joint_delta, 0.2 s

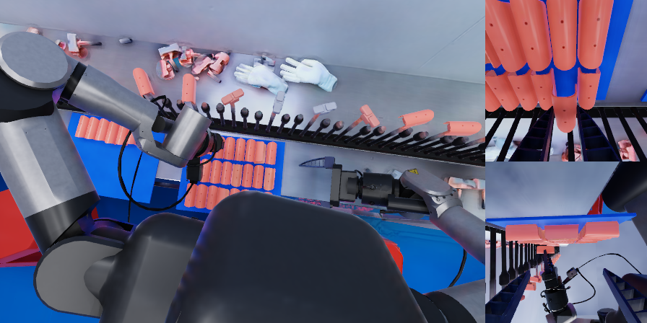R joints -42 -75 81 -90 10 -54 134, 241 -133 100, -8 91 -41, -100 -9 1, 99. L joints -101 62 -119 -132 -127 -53 -22, 301 179 77, 22 2 -97, -12 99 0, 30. Camera 122 20 864, 18 4 -98, 23 -97 0

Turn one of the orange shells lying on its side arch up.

R500500500500500500500501 L506498499500493499495495
